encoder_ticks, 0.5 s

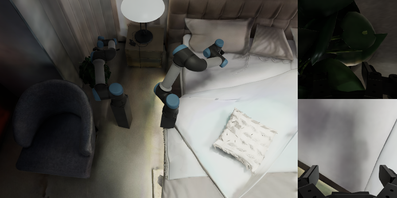R joints -220 -66 96 -120 -90 5, 556 -538 657, 0 1 -100, -71 -71 -1, 85. L joints 203 1 27 -86 -75 285, 587 722 263, -58 3 -81, 81 8 -58, 42. Camera -804 -236 2303, 45 11 -89, 23 -97 0
-456,1297,3142,683,1027,2104,85,4362,2061,2359,1070,1196,5293,42

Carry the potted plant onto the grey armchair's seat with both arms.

-456,1297,3142,683,1027,2104,85,4397,2007,2466,959,1172,5211,42
